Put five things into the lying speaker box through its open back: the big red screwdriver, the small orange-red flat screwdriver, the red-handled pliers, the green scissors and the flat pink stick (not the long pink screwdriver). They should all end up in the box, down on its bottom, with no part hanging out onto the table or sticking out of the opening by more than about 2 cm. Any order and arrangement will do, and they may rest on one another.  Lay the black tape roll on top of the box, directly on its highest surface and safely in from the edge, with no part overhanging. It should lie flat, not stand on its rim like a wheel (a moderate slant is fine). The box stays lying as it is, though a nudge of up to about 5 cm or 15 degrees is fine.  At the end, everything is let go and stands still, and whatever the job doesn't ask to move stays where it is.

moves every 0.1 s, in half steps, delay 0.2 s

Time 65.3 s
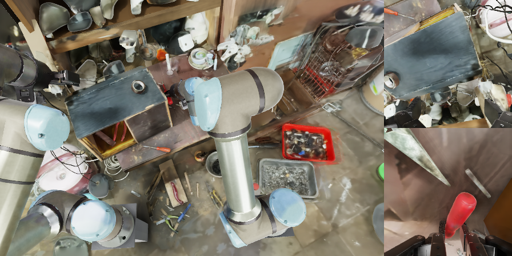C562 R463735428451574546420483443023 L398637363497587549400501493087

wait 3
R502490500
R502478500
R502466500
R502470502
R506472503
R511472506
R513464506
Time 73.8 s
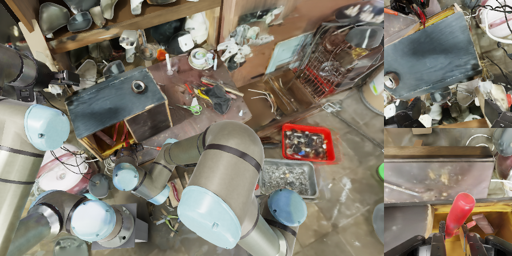C562 R425722351475571566406500465023 L398637363497587549400501493087

R480502523500522500490
R479502527500520500490
R482502521500518500490
R482500521500514500490
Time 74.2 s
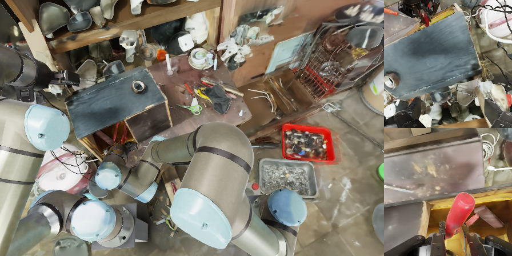C562 R421722354485571569402500478023 L398637363497587549400501493087

R484502523500510500490
R481504529500508500490
R485504528502508500490
R485504528
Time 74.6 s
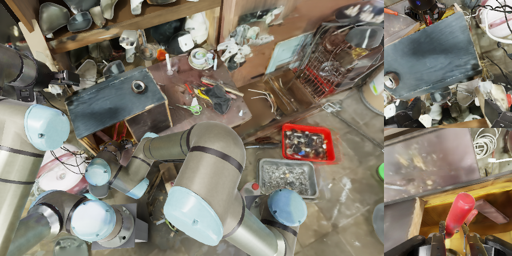C562 R418722358490571570401500486023 L398637363497587549400501493087

R487504528
R484504530
R485504526
R485506526
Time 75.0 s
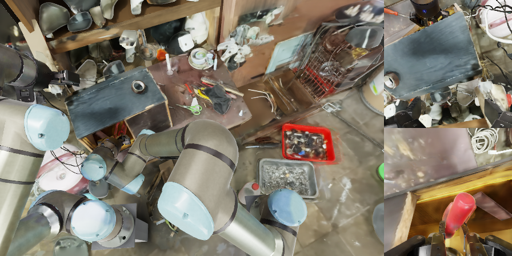C562 R415723364492570571401500489023 L398637363497587549400501493087

R485508528
R488508524
R488510522
R491512519
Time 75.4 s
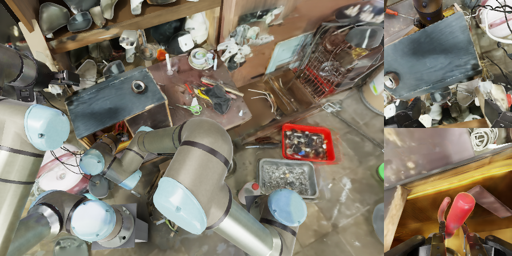C562 R412724368492570571401500489023 L398637363497587549400501493087

R493508515500500500514
R497504508498500500513
R500500502500500500513
R500500502500500500507
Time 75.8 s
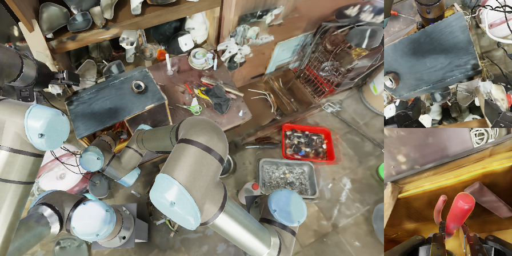C562 R411726370492570571401500489026 L398637363497587549400501493087

hold
hold
hold
hold
